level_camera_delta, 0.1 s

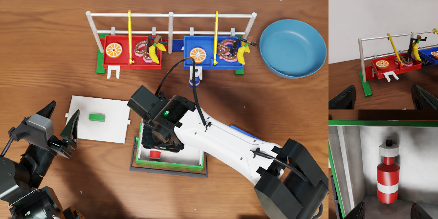R -19 821 200, -17 98 2, 98 17 -11, 42. L -223 662 231, 37 4 93, 93 0 -37, 54. Camera 901, -1 94 33, 100 1 0

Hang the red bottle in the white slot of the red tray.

R496524501500500500499 L500500500500500500499
